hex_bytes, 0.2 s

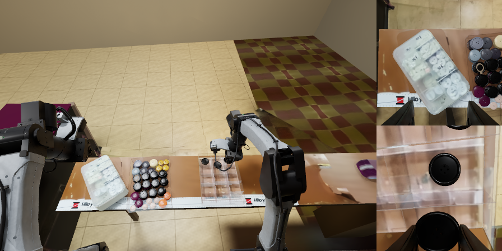R 192 733 434, -11 99 -5, 6 6 100, 35. L -337 511 322, -2 89 46, 100 1 3, 43. Camera 815, 1 76 65, 100 -1 0

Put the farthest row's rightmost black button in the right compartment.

7A680C85180D8037E7AB1800800800800800800919
